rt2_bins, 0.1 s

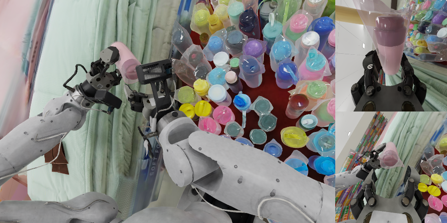R 395 239 544, 43 88 -18, 58 -43 -69, 83. L 445 343 527, 89 -45 -11, -17 -11 -98, 52. Camera 359 -92 977, -1 47 -88, 37 -82 -44

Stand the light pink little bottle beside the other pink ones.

0 128 128 128 128 128 128 83 128 128 128 128 128 128 178
